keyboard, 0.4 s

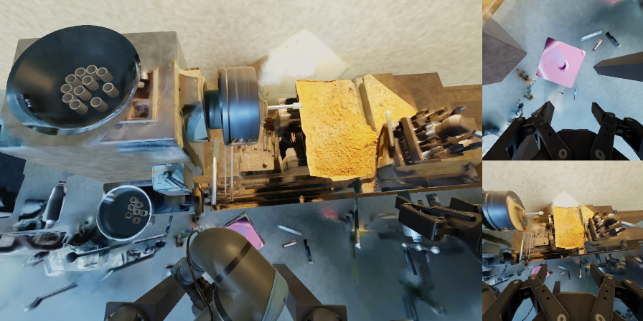R 315 381 31, 3 89 45, 100 -3 -2, 88. L -60 1142 -217, 0 100 0, 80 0 -61, 88. Camera 1646, -1 96 27, 100 1 0

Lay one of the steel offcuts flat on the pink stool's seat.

L> d6 f146 s61 e1 j1
